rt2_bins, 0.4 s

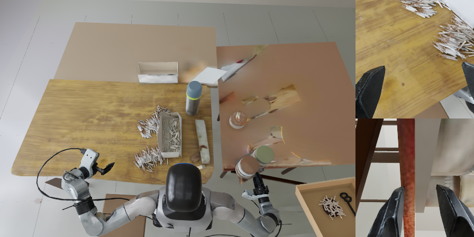R 167 -355 6, 98 19 -2, 2 0 100, 34. L 162 347 171, 68 -41 -61, -48 -87 6, 82. Camera -107 21 1093, 46 2 -89, 5 -100 0

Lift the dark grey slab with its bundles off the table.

0 137 131 128 128 129 125 225 131 122 130 137 125 114 0
